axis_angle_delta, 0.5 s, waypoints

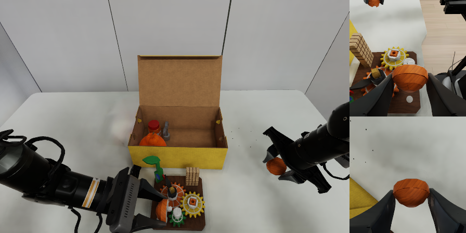R 274 -270 66, 27 14 -95, -78 -54 -30, 45. L 169 22 71, -5 -87 -50, -100 5 1, 45. Camera 15 -16 491, 73 1 -68, -1 -100 -2

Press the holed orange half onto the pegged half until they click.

right position: -2.3 4.7 2.6; rotation: -0.33 -0.48 0.81 48.3; gripper: 0.0
left position: 0.0 0.0 0.0; rotation: 0.33 0.01 -0.94 0.1; gripper: 0.0
